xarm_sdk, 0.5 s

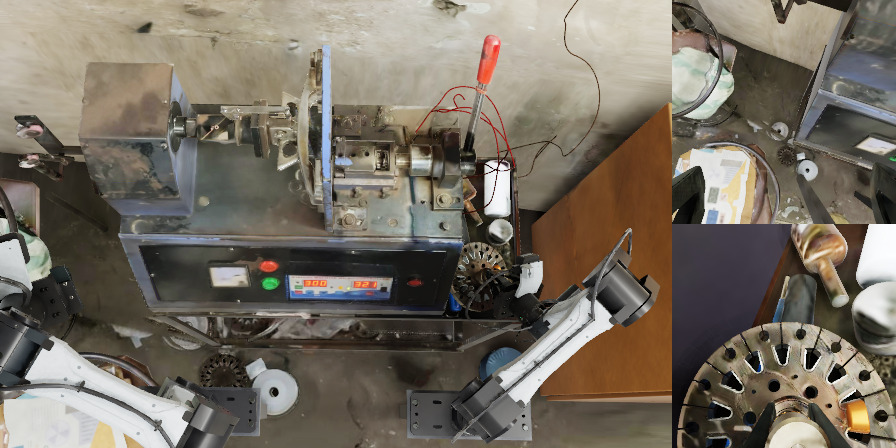R 283 -330 -228, 71 46 -53, 30 -88 -37, 16. L 169 419 282, 53 18 -83, 34 -94 2, 84. Camera 6 -4 1342, 24 0 -97, 2 -100 0
right.set_servo_cartesian([282.6, -330.0, -228.0, -145.3, -49.6, -9.0])
right.set_gripper_position(141)
left.set_servo_cartesian([169.1, 419.1, 282.5, 179.0, -34.0, 20.4])
left.set_gripper_position(723)

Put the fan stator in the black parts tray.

right.set_servo_cartesian([283.8, -323.7, -219.2, -143.1, -51.0, -9.9])
right.set_gripper_position(479)
left.set_servo_cartesian([169.2, 419.1, 282.5, 178.9, -34.0, 20.4])
left.set_gripper_position(729)
